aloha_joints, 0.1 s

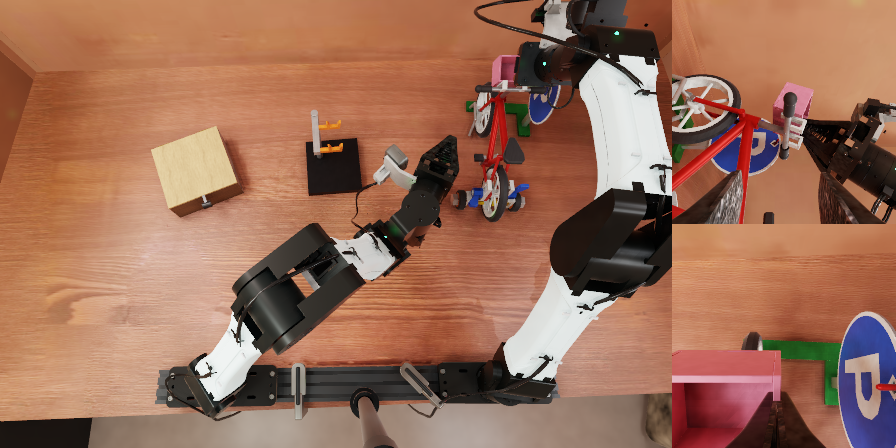R joints -8 123 118 -49 -3 -5, 550 -327 206, 60 -4 -80, -6 -100 1, 3. L joints -53 129 68 63 -25 -91, 409 -172 170, 89 -46 3, -2 3 100, 39. Camera 60 23 786, 32 2 -95, -1 -100 -2
[-0.926, 2.248, 1.185, 1.097, -0.439, -1.588, 0.43, -0.140, 2.144, 2.065, -0.856, -0.047, -0.086, 0.03]

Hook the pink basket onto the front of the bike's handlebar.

[-0.926, 2.248, 1.186, 1.097, -0.439, -1.588, 0.44, -0.138, 2.140, 2.043, -0.839, -0.046, -0.080, 0.00]
